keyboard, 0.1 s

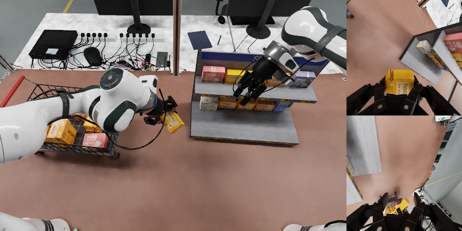R 257 611 464, -50 76 -40, 6 -43 -90, 68. L -16 693 437, 42 88 23, 75 -48 45, 63. Camera 1011, 0 84 54, 100 0 0

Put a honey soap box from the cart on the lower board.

R> a12 f3 s1 k2 e2 L> x40
